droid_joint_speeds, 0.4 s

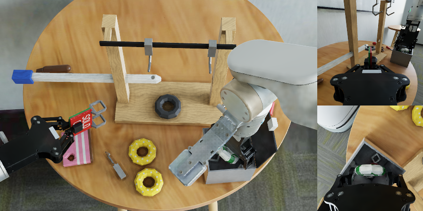R joints 99 18 -127 -76 20 7 53, 464 -102 73, 4 5 -100, 74 66 6, 57. L joints -34 60 68 -79 -62 -26 -32, 480 175 140, 57 -80 -17, -81 -58 4, 6. Camera 150 3 877, 45 3 -89, 2 -100 -2

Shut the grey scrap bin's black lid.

[0.00, 0.00, 0.00, 0.00, 0.00, 0.00, 0.00, 0.00, 0.00, 0.00, 0.00, 0.00, 0.00, 0.00, 0.00, 1.00]
